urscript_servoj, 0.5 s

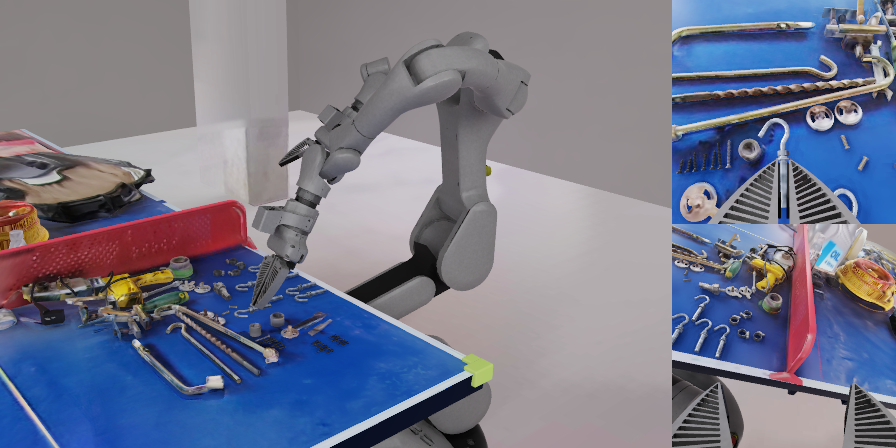R joints -138 -62 64 -167 114 -63 -55, 367 -254 196, 75 4 -66, 34 -87 34, 119. L joints -34 34 146 -115 -159 -12 46, 593 193 54, 49 11 -86, 22 -98 0, 7. Camera 957 1689 795, -32 -88 -34, -94 34 0
servoj([-2.4019, -1.0858, 1.1136, -2.9136, 1.9910, -1.0956, -0.9577]) # right
rq_move(2) # right
servoj([-0.5924, 0.6015, 2.5545, -2.0011, -2.7685, -0.2171, 0.7978]) # left
rq_move(241) # left

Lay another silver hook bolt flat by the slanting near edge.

servoj([-0.5851, 0.5842, 2.5217, -2.0155, -2.7930, -0.2394, 0.8341]) # left
rq_move(255) # left
